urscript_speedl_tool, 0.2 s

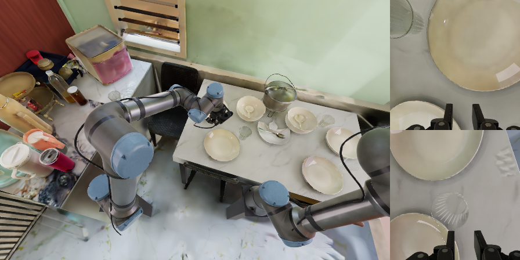R 988 824 326, -17 98 13, 77 21 -60, 25. L 153 849 589, 16 98 12, -78 20 -59, 25. Camera 1019, 2 85 52, 100 -3 0

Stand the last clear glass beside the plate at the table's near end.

speedl(in_tool([-0.002, -0.001, -0.010, -0.01, 0.01, 0.00]), a=5) # right
rq_move(181) # right
speedl(in_tool([-0.212, 0.152, -0.054, 0.01, -0.06, -0.38]), a=5) # left
rq_move(182) # left
